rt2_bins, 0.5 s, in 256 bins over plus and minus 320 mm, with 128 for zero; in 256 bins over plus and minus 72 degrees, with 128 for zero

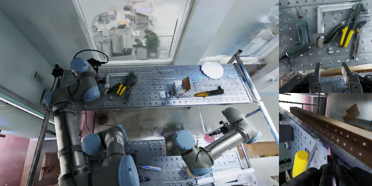R 117 -757 42, -18 80 -57, 13 -55 -82, 4. L 366 241 750, 28 -3 -96, -9 -100 0, 42. Camera -117 -4 1531, 46 -2 -89, -4 -100 0

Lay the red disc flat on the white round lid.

0 126 129 136 127 128 128 254 128 128 128 128 128 128 133
